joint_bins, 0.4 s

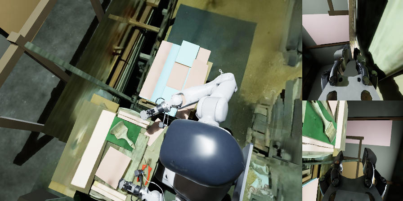R joints -116 -34 78 -125 -147 7 -6, 332 -132 206, 70 70 -17, 13 12 99, 60. L joints 76 -34 -8 -95 146 46 -60, 323 311 57, 98 0 -19, -19 1 -98, 12. Camera 214 18 1296, 9 -25 -96, -93 -36 0

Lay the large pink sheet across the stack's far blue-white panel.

128 128 128 128 128 128 128 127 132 127 121 129 127 126 132 25
